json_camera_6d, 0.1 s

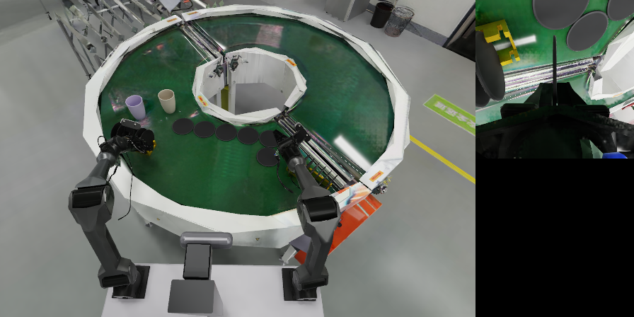R 205 -49 1061, 18 -6 98, -62 -78 6, 4. L -420 -69 1103, 5 -13 99, -97 -26 2, 17. Camera 1011, 3 -56 -83
{"right": {"position": [0.205, -0.049, 1.061], "rotation": [-0.765, 0.618, 0.179, -0.619, -0.783, 0.061], "gripper": 0.004}, "left": {"position": [-0.420, -0.069, 1.103], "rotation": [-0.251, 0.958, 0.142, -0.967, -0.255, 0.017], "gripper": 0.017}}

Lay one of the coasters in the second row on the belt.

{"right": {"position": [0.113, -0.070, 1.084], "rotation": [-0.813, 0.572, -0.111, -0.556, -0.818, -0.145], "gripper": 0.000}, "left": {"position": [-0.420, -0.069, 1.103], "rotation": [-0.251, 0.958, 0.142, -0.967, -0.256, 0.018], "gripper": 0.016}}
